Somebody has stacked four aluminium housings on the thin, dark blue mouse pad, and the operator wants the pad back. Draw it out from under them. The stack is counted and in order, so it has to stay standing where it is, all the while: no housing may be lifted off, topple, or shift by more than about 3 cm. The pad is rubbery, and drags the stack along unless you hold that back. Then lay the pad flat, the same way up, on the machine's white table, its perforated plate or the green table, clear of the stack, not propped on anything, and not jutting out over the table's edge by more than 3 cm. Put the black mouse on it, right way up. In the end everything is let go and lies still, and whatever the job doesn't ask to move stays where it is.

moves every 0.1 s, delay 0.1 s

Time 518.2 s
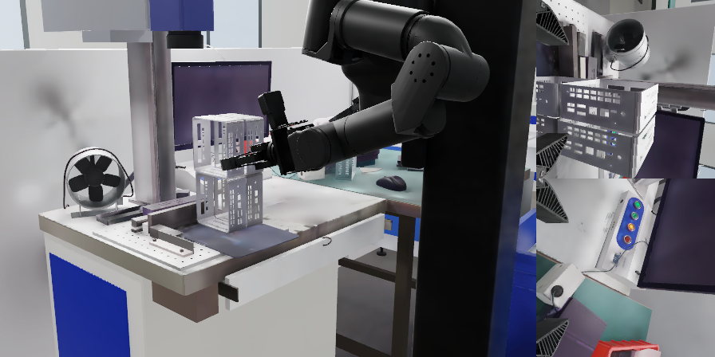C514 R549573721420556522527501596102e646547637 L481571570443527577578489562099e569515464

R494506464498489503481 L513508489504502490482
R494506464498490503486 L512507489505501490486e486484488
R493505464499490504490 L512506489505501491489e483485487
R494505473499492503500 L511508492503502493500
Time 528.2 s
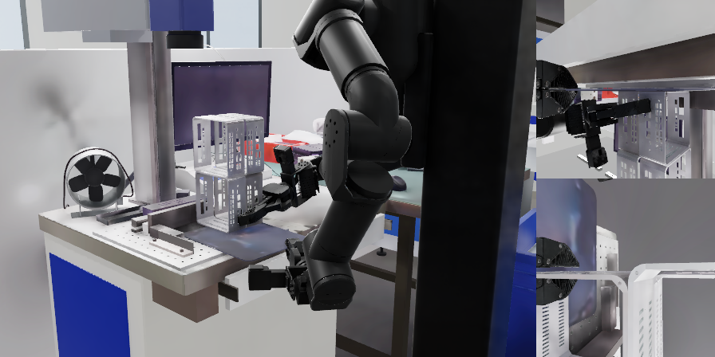C514 R480611579432524431429500570009e604564629 L512619560483499599501400499002e541540467

L511501492
R500499499 L511501492
L511501492
R500499500 L511501492
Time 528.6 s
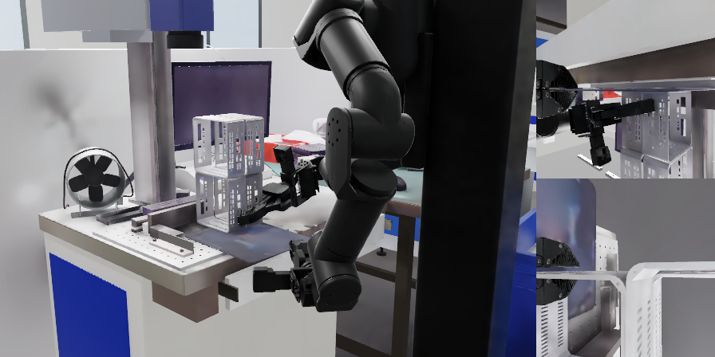C514 R480611579432524431429500570009e604564629 L514619558483499599501400499002e542539466

Re498497508 L511501492
Re498497509 L511501492
L511501491
L511501491
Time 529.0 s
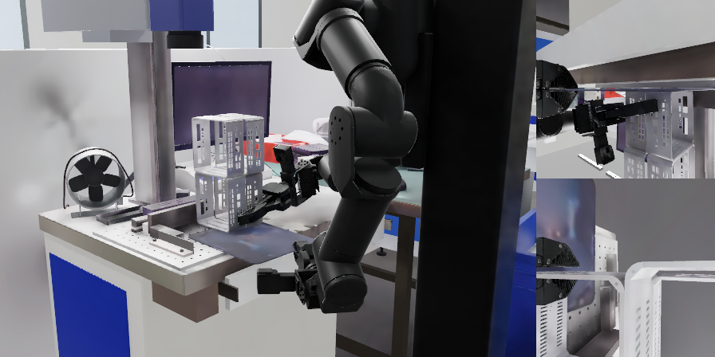C514 R480610579432524431429500570009e604563631 L517619555483499599501400499002e543538466

L511501491
L511501492
L511501491
L511501491
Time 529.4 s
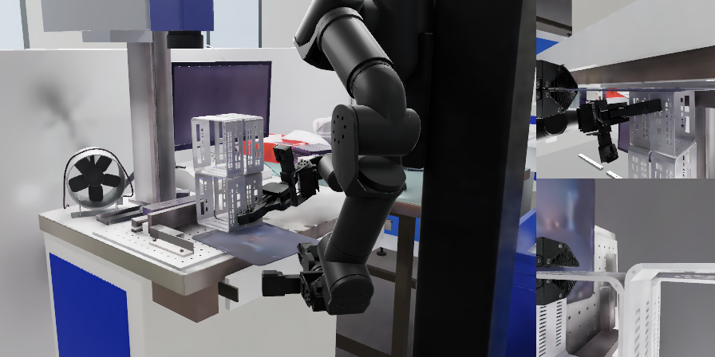C514 R480610579432524431429500570009e604563631 L519619553483499599501400499002e544538466

L510501491
L510501491
Re499498507 L510501491
Re498498507 L510501491
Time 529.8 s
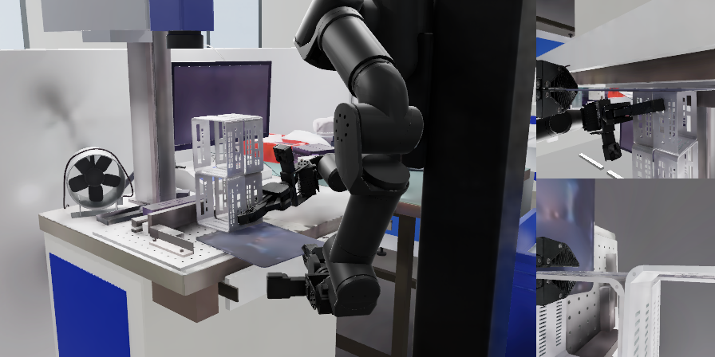C514 R480610579432524431429500570009e604563631 L522619551483499599501400499002e545537465

L510501490
L510500490
L510500489
L510500489
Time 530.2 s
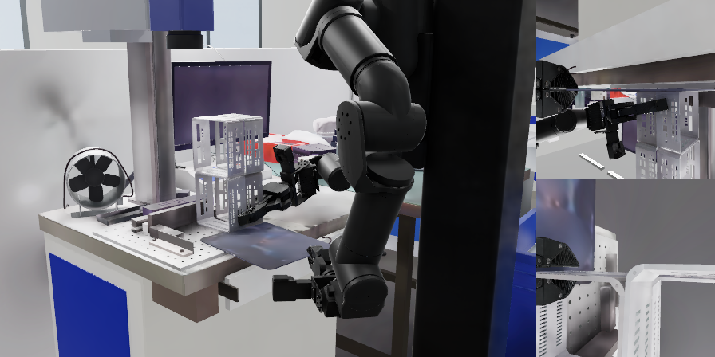C514 R480611579432524431429499570009e603563633 L524619547483499599501400499002e546536465

L510500489
L510500489
L507500493
L506500494
